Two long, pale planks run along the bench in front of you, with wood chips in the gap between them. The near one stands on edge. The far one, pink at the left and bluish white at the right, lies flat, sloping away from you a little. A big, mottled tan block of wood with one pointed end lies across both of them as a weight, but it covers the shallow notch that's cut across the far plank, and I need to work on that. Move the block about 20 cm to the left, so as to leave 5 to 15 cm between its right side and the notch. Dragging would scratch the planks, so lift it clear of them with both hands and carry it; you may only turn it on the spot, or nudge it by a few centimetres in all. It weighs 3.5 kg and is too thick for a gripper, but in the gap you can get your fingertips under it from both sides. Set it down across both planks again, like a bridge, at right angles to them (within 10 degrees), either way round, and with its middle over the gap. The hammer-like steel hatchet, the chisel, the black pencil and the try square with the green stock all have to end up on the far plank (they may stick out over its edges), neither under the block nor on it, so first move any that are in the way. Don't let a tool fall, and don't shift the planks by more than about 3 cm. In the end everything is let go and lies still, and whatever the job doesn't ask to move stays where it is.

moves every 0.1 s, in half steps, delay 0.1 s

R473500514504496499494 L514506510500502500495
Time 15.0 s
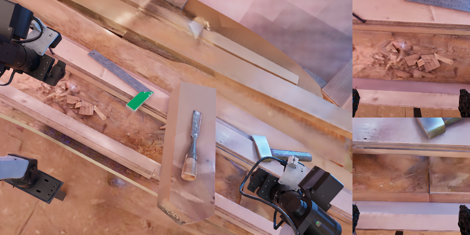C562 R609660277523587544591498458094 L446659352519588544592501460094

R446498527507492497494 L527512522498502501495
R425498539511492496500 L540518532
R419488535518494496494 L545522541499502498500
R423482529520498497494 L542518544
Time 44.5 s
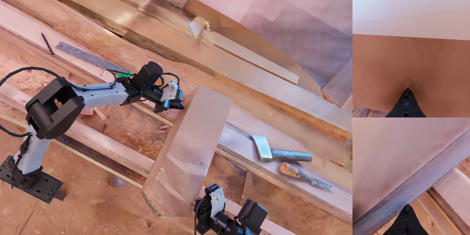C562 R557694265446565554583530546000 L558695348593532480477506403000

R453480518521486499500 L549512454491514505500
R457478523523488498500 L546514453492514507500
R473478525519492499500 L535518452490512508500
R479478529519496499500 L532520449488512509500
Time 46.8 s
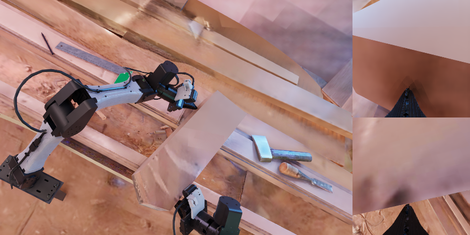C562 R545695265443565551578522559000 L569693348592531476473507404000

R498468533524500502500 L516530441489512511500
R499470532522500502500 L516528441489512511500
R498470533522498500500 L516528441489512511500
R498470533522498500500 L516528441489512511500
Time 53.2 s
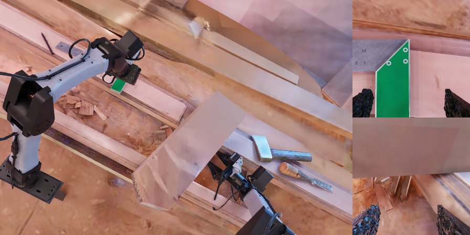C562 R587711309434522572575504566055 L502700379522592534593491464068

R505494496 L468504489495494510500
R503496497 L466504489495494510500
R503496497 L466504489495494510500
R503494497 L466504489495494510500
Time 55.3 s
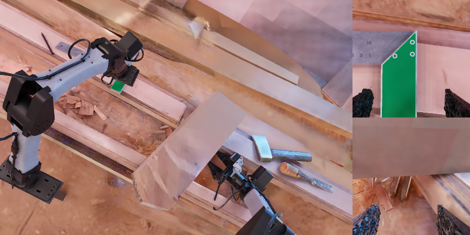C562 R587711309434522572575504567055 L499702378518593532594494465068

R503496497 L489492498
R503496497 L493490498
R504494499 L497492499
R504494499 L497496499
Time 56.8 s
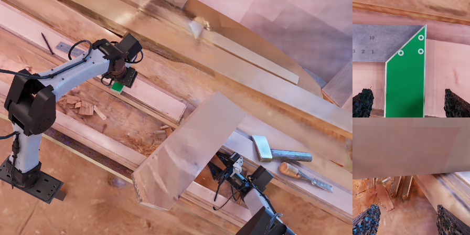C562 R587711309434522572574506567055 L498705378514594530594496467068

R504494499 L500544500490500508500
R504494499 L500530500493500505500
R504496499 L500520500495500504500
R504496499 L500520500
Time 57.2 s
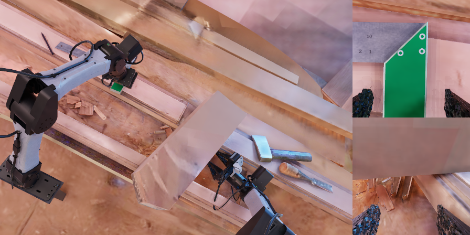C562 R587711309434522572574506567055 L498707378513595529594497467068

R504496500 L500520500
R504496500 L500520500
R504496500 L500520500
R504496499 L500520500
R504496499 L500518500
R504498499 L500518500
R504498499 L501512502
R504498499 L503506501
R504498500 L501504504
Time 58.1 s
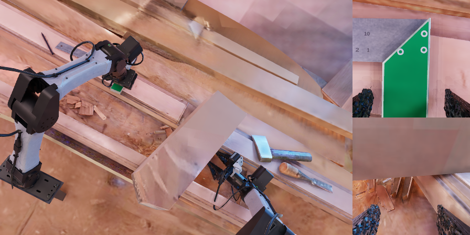C562 R587710308434522572574506566055 L497708377512595527594497467068

R504498499 L501504504
R504498499 L503504503
R504498499 L503504503
R504498499 L503504503
R504498500 L503504503
R504498500 L503504503
L503504503
L503504503
L503504503
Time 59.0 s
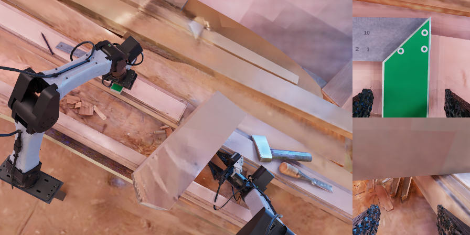C562 R587710309434522572575505566055 L497709377512596527594498467068

L503500503
L503496503
L503494503
L503494503
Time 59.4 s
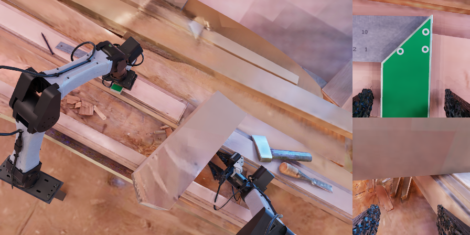C562 R587710309435522572575505566055 L497710377512596526594498467068

L503494503
L503494503
L501494504502500499479
L503494503502500499479
L503494503502500499488
L503494503
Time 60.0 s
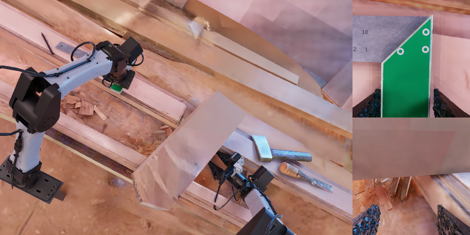C562 R588710309435522572575505566055 L497709378511596527594498467048

L503496503
L503496503
L503496501501500497460
L503498501501500497460
L503498501501500497461
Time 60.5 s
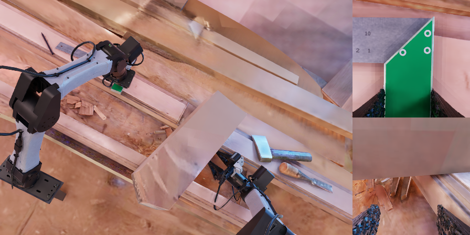C562 R588710309435522572575505566055 L497709378511596527594498467041

L503498501501500497460
L503498501501500497460
L503498501
L503498501
hold
L503498501
L503498501
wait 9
L505480502503502497490
L507460506505500496490
L500444511507502495490
L492428514506502493490
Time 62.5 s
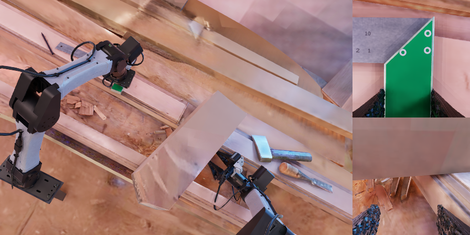C562 R588710309435522572575505566055 L497709378512596527595498467041

L477424513504510494490
L461428510505516496490
L453444511506524498490
L453452516509530496490
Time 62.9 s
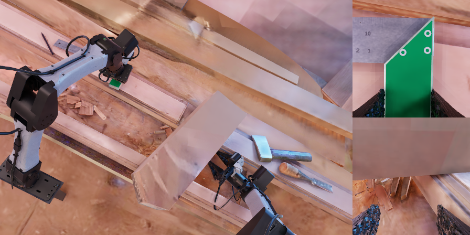C562 R588710309435522572575505566055 L493705382515595526594494466041

L462466512511530496490
L473484508509528496490
L492492507511522496490
L505492509513518495490
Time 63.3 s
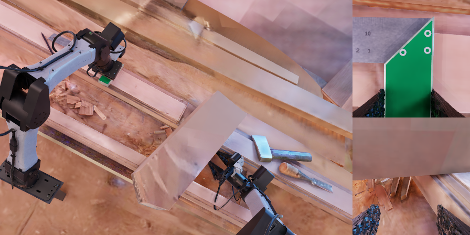C562 R588710309435522572575505566055 L485708383516596523591494459041

L512480508515514494490
L511478507512512493490
L510478505509510495490
L510484503507508495490
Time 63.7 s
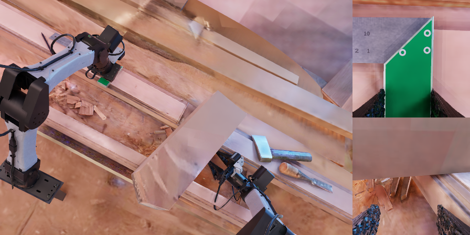C562 R588710309435522572575505566055 L485710383517595525590495456041

L509490501506508498490
L509490501506508498490
L510490503506508498490
L510490503506508498490
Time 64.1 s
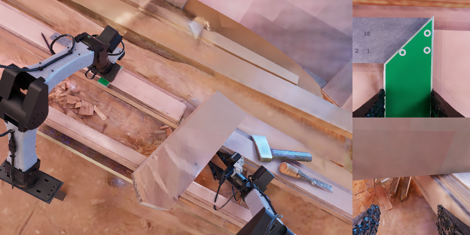C562 R588710309435522572575505566055 L485710383518595525590495456041

L509496501503506501490
L508502499501506504490
L508502499501506504490
L508502499501506504490
L508502499501506502490
L508500499501506502490
L508500499501506502490
L507502497501506502490
L508502499501506502490
L508500499501506504490
L508500499501506504490
L508500499501506502490
L508500499501506502490
L508500499501506502490
L508502499501506502490
L508502499501506502490
L508500499501506504490
L508500499501506504490
L508502499501506502490
L508502499501506502490
L508500499501506502490
L507502497501506502490
L507500497501506502490
L508500499501506504490
L508502499501506504490
L508502499501506502490
L508502499501506502490
L508500499501506502490
L506502500501506502514
L503502501501506502507
L503502501501506504516
L502502499500506504507
L499484498503506501506
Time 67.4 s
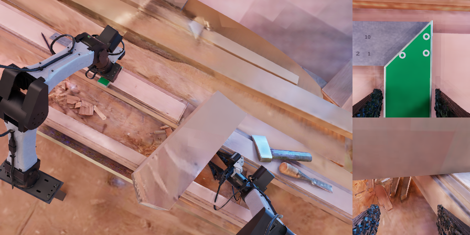C562 R588710309435522572575505566055 L486709384518595526590495456056

L501464497508506499500
L507430491514510492500
L511398485521514488500
L532406471519530482500
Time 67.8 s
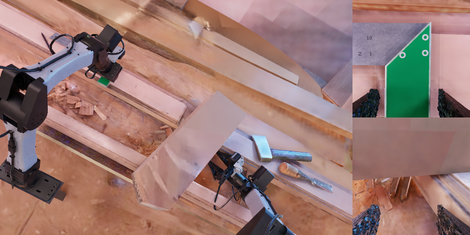C562 R588710309435522572575505566055 L486705384520593530589495455057

L552432457513544482500
L569478446503554484500
L579506438497560486500
L585508431496564484500
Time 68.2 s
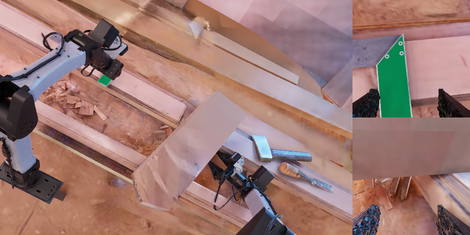C562 R588710309435522572575505566055 L491698379533590529580490440057

L586502433499564481500
L583498432500564478500
L580500429500564478500
L577496426502564476500
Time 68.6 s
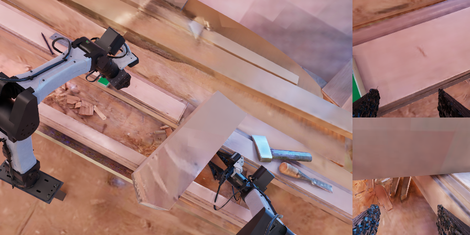C562 R588710309435522572575505566055 L502700371547587517560483422057

L576494424501564474500
L573492421503564473500
L570488420502564471500
L567488417502564471500
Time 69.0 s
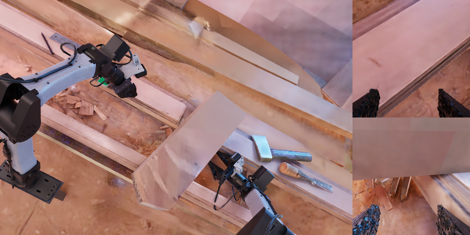C562 R588710309435522572575505566055 L510700362558581503536477409057

L564486416503562469500
L561488413502562467500
L558488410502560467500
L553482409502560465500
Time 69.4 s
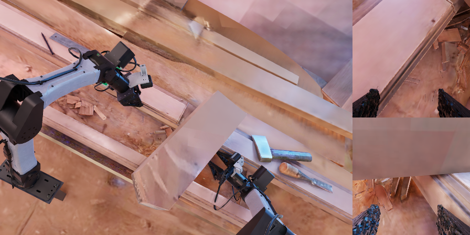C562 R588710309435522572575505566055 L518700352567573488509476403057

L551480410503560463500
L544478408502558461500
L542478407500558461500
L537478407500556460500
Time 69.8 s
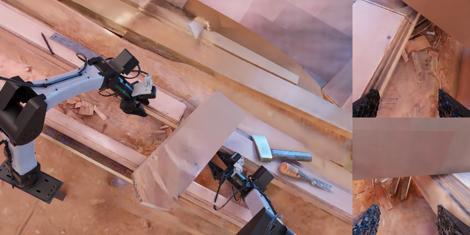C562 R588710309435522572575505566055 L524698341573563473483478404057

L536474407501556457500
L532484409498552456500
L531488413498550454500
L536502425497544452500
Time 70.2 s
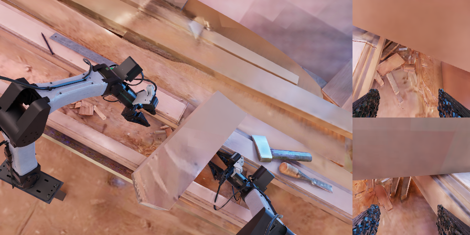C562 R588710309435522572575505566055 L528696331576550457459485410057

L542514435495540448500
L541534450493532453500
L536542461491526459500
L528540468490520463500
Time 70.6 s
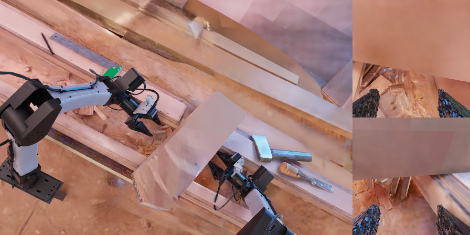C562 R588710309435522572575505566055 L532701325578534447445494416057

L524534472490516467500
L519518476493514475500
L512516476492512479500
L507514474491512482500
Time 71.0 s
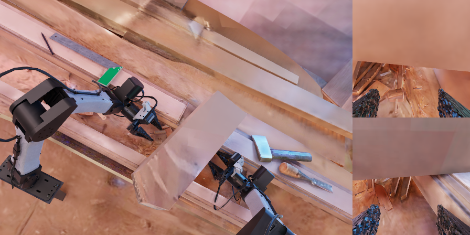C562 R588710309435522572575505566055 L535706324580523445443501418057

L501524470488512485500
L503522473488512492500
L503516473491512493500
L500512472493512494500
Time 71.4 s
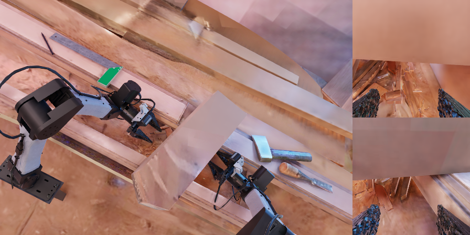C562 R588710309435522572575505566055 L534708323581517444442502418057

L496518467492512495500
L494526466490512497500
L494528466489512498500
L497522469490512497500
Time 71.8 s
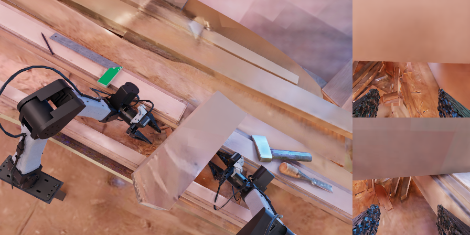C562 R588710309435522572575505566055 L533710321581514443442504419057

L498516473491512499500
L502512476492512501500
L502512476492510501500
L502514478493510503500
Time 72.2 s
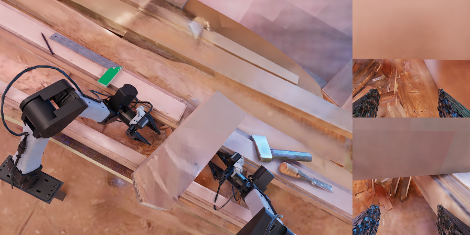C562 R588710309435522572575505566055 L533710321580512442441505419057

L502514478493510503500
L500516477491510505500
L500516477491510505500
L500516478491510505500
L500518478491510505500
L500516478491510505500
L500518478491510505500
L500518478491510505500
L500518478491508505500
L500518478491508505500
L500518478491508505500
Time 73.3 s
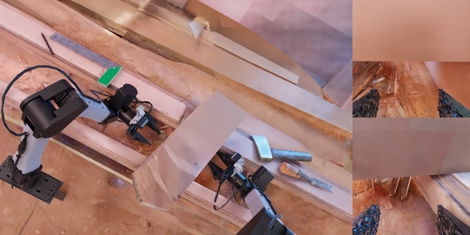C562 R588710309435522572575505566055 L533710321580512442441505420057

L500518478491508505500
L500518478491510505500
L501516480493508505500
L500512483495506504500
